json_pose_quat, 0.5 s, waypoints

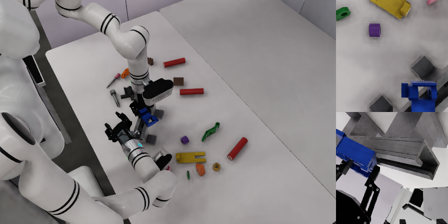R 230 18 118, -2 97 -24, -88 -13 -46, 47. L 343 19 85, 0 0 -100, -100 -6 0, 34. Camera 115 -540 935, 29 50 -82, 86 -51 0
{"right": {"position": [0.230, 0.018, 0.118], "rotation": [0.526, -0.681, 0.396, 0.321], "gripper": 0.047}, "left": {"position": [0.343, 0.019, 0.085], "rotation": [0.000, 0.727, -0.686, -0.001], "gripper": 0.034}}

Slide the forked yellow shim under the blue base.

{"right": {"position": [0.230, 0.018, 0.117], "rotation": [0.526, -0.681, 0.395, 0.321], "gripper": 0.045}, "left": {"position": [0.345, 0.019, 0.086], "rotation": [0.001, 0.588, -0.809, -0.001], "gripper": 0.021}}
